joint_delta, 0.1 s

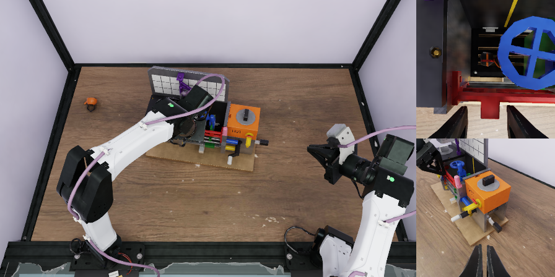R joints -29 46 50 -58 -60 -51, 217 -249 265, 67 62 -40, 69 -72 2, 2. L joints -40 100 85 -52 -13 -29, 337 75 159, 44 -7 -90, -14 -99 1, 32. Camera -178 25 979, 51 -1 -86, 0 -100 1

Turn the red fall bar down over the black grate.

R501496491508473503499 L501510502500507515501
